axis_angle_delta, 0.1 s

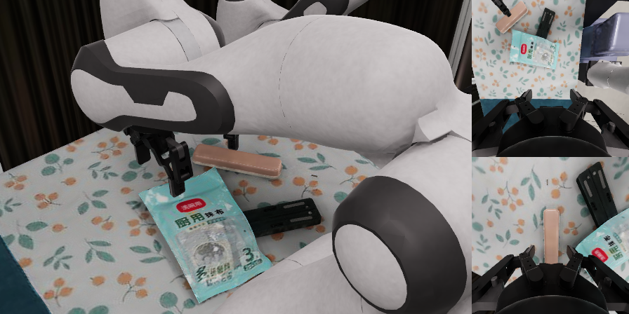R 535 -52 92, 0 0 -100, -60 80 1, 72. L 321 257 314, -3 -2 -100, -100 -3 3, 85. Camera -323 598 1010, 59 -44 -68, -60 -80 0

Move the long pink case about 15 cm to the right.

right position: -0.1 0.0 -1.9; rotation: -0.92 -0.39 0.01 0.1; gripper: 7.2
